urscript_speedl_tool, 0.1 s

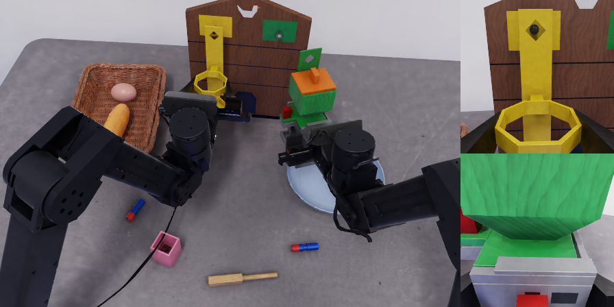R 152 626 591, -26 21 94, 96 0 26, 60. L -36 576 657, 13 -8 99, 99 -1 -13, 62. Camera 743, 0 77 64, 100 0 0

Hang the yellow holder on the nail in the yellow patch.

speedl(in_tool([0.000, 0.000, 0.000, 0.00, 0.00, 0.00]), a=5) # right
rq_move(202) # right
speedl(in_tool([0.006, -0.001, 0.024, 0.00, 0.00, 0.00]), a=5) # left
rq_move(195) # left
